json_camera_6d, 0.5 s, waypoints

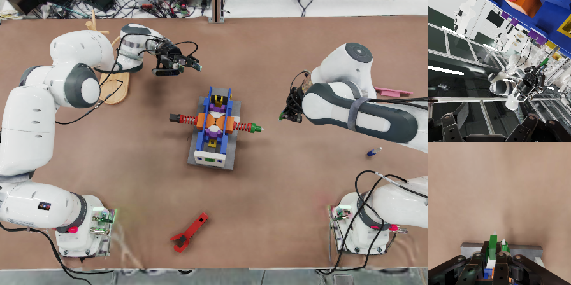R 256 -102 916, -24 31 92, -7 94 -34, 12. L -81 -268 924, 64 58 -51, 72 -22 66, 76. Camera 1039, 0 -34 -94
{"right": {"position": [0.256, -0.102, 0.916], "rotation": [0.968, 0.144, 0.205, -0.068, 0.939, -0.336], "gripper": 0.012}, "left": {"position": [-0.081, -0.268, 0.924], "rotation": [-0.271, 0.786, 0.556, 0.722, -0.216, 0.657], "gripper": 0.076}}

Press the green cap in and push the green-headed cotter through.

{"right": {"position": [0.256, -0.084, 0.905], "rotation": [0.960, 0.204, 0.194, -0.130, 0.933, -0.336], "gripper": 0.000}, "left": {"position": [-0.080, -0.268, 0.923], "rotation": [-0.272, 0.785, 0.556, 0.720, -0.217, 0.659], "gripper": 0.076}}
